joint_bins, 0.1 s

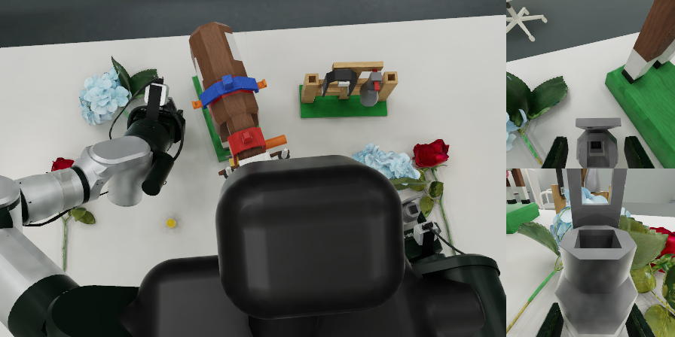R joints 2 -36 44 -50 -42 -64 -90, 181 -325 32, 94 22 -26, 22 -97 0, 56. L joints -61 58 -85 -94 -7 36 -7, 440 190 112, 68 -19 -71, -27 -96 0, 51. Camera 60 26 1192, 22 -2 -98, -8 -100 0

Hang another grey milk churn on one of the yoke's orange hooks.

128 128 128 128 128 128 128 167 128 128 128 128 128 128 128 26
